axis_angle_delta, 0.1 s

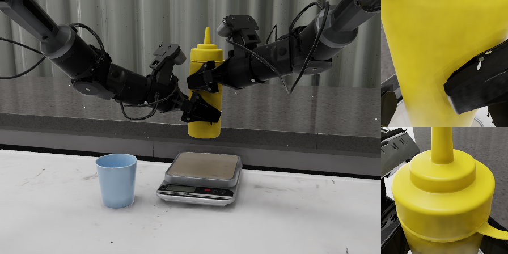R 486 40 214, 44 85 -29, 88 -47 -2, 62. L 479 43 157, 58 -71 -40, -77 -64 2, 85. Camera -270 -129 336, 93 24 -27, 25 -97 0

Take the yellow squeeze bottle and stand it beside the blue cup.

right position: 0.0 0.0 0.0; gripper: 5.1
left position: 0.3 -0.2 0.4; rotation: 0.42 -0.91 -0.03 1.1; gripper: 5.2
